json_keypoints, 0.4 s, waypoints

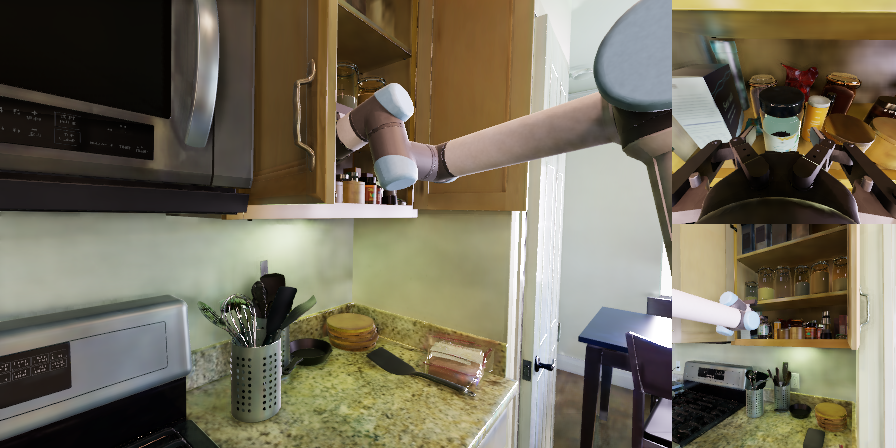R 760 32 607, 94 0 -34, 0 -100 0, 85. Camera 135 583 494, 68 -73 -4, -73 -68 2
{"arm": {"points": [646.9, 31.9, 648.4, 759.8, 84.3, 607.6, 759.5, -20.7, 607.1]}}

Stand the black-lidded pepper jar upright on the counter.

{"arm": {"points": [678.1, 33.5, 647.1, 790.9, 86.1, 606.2, 790.7, -18.8, 605.6]}}
